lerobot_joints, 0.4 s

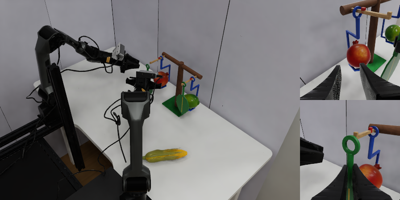R joints 50 119 -62 21 -53 -14, 403 80 222, 83 56 -2, 56 -83 -1, 8. L joints 2 98 -45 61 -47 -36, 428 185 215, 74 -61 -29, -63 -77 -1, 30. Camera -341 -748 1080, 50 54 -68, 74 -68 0
{"right_j1.pos": 49.8, "right_j2.pos": 118.5, "right_j3.pos": -62.3, "right_j4.pos": 21.0, "right_j5.pos": -52.9, "right_j6.pos": -14.1, "right_grip.pos": 8, "left_j1.pos": 2.3, "left_j2.pos": 98.0, "left_j3.pos": -44.9, "left_j4.pos": 60.9, "left_j5.pos": -46.9, "left_j6.pos": -36.0, "left_grip.pos": 30}

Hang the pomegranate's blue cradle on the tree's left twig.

{"right_j1.pos": 50.4, "right_j2.pos": 118.9, "right_j3.pos": -63.6, "right_j4.pos": 21.4, "right_j5.pos": -53.2, "right_j6.pos": -14.8, "right_grip.pos": 0, "left_j1.pos": 2.0, "left_j2.pos": 95.3, "left_j3.pos": -41.1, "left_j4.pos": 52.9, "left_j5.pos": -44.2, "left_j6.pos": -31.7, "left_grip.pos": 30}
